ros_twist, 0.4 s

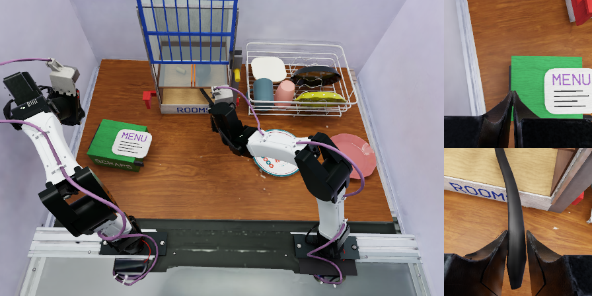R 425 54 108, 89 24 -39, 26 -96 2, 22. L 337 465 216, 76 -13 -64, -17 -99 0, 0. Camera -168 68 934, 49 -3 -87, 1 -100 5

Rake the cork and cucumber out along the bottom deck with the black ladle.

right_twist: {linear: {x: 0.011, y: -0.002, z: 0.008}, angular: {x: 0.01, y: 0.04, z: -0.01}}
right_gripper: {position: 0.000}
left_twist: {linear: {x: 0.000, y: 0.000, z: 0.000}, angular: {x: 0.00, y: 0.00, z: 0.00}}
left_gripper: {position: 0.000}
